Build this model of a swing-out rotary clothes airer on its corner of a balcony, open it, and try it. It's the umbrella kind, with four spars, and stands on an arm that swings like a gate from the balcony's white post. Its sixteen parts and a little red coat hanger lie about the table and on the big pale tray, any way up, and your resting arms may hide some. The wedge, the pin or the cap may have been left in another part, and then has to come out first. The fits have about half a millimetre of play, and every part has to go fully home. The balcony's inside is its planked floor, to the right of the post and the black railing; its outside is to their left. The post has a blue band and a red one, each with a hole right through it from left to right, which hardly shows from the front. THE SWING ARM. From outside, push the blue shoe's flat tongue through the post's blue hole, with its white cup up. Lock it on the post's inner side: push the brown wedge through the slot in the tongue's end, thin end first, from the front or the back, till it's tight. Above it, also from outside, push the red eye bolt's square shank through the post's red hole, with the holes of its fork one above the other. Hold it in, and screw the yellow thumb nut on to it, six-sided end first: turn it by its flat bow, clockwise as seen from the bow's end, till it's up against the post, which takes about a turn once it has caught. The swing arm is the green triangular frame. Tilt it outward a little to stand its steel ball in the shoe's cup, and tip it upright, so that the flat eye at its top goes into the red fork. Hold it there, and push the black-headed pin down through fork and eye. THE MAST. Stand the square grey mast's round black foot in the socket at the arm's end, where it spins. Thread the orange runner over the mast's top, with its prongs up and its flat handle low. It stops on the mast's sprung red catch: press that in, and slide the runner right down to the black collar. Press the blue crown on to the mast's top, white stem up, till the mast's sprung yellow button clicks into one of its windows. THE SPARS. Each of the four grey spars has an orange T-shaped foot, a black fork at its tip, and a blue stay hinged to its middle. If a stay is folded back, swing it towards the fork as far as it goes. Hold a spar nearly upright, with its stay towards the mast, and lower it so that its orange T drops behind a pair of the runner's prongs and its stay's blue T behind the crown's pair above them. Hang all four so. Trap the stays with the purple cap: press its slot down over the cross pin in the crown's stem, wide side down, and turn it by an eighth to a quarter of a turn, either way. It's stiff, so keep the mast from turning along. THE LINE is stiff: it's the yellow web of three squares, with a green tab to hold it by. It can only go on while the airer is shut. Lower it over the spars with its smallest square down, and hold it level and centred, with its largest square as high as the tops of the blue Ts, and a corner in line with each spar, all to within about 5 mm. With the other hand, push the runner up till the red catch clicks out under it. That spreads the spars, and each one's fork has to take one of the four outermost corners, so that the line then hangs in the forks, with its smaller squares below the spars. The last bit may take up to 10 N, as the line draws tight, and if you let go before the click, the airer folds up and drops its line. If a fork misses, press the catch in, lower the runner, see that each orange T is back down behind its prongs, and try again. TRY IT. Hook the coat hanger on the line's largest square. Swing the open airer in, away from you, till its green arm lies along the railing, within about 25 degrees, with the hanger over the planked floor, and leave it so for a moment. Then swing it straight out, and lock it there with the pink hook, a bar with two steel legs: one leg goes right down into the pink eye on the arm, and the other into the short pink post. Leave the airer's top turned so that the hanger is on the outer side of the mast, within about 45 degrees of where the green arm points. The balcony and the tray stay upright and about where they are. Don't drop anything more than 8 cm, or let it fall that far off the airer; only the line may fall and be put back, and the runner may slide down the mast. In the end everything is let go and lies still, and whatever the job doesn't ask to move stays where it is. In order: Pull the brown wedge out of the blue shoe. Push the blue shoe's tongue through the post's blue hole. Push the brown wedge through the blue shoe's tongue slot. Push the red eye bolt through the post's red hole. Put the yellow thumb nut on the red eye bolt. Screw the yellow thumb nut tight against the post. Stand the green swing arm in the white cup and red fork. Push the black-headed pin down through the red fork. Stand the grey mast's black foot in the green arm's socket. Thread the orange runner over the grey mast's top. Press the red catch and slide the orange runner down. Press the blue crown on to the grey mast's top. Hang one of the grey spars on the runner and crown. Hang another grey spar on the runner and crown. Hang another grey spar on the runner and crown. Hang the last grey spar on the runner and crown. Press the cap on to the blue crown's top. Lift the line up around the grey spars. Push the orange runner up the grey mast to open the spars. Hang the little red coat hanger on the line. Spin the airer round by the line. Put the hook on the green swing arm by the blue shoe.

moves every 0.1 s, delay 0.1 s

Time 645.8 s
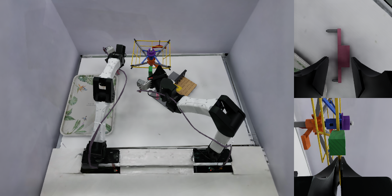C560 R517678405464502593496400501004 L440739453452571552574500568043

L503504505
L502506505
L502509505
L500512504
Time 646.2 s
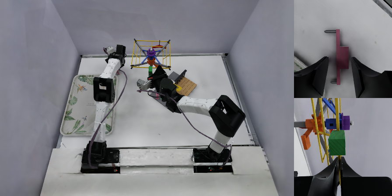C560 R517678405464502593496400501004 L440740454452571552574500568043

L500512503
L500510502
L500508502
L500508501
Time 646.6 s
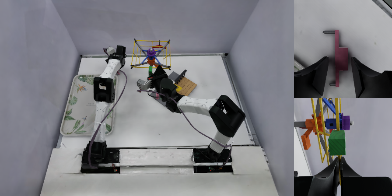C560 R517678405464502593496400501004 L441741454452570553574499568043

L500506502
L500506502
L500505501
L500505501
